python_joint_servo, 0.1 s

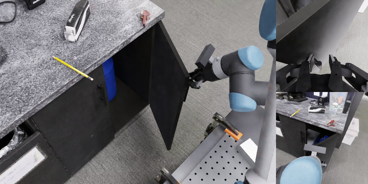R joints -228 -47 127 -188 -58 -59, 540 -202 -122, 56 16 -81, 29 -96 0, 34. Camera 213 376 798, 39 -36 -85, -68 -73 0
arm.servo_j([-3.973, -0.818, 2.223, -3.280, -1.018, -1.035])
arm.gripper.move(0.034)

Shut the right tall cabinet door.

arm.servo_j([-3.950, -0.819, 2.226, -3.279, -1.024, -1.035])
